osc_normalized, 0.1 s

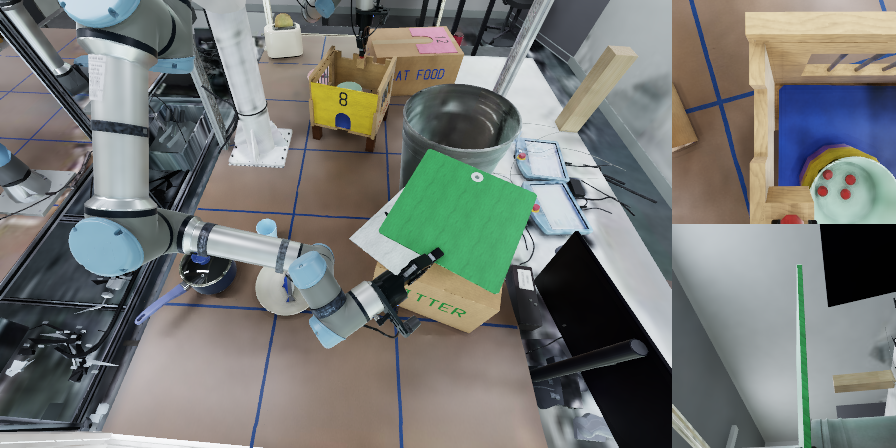R 626 -784 392, 79 59 16, 6 19 -98, 5. L 457 285 326, 1 0 -100, -28 -96 0, 18. Camera 413 -1126 991, -3 57 -82, 100 5 0

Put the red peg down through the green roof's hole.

[-0.062, 0.157, 0.043, -0.015, -0.016, 0.027, 1.00, 0.001, -0.001, 0.030, 0.000, 0.000, 0.000, 1.00]
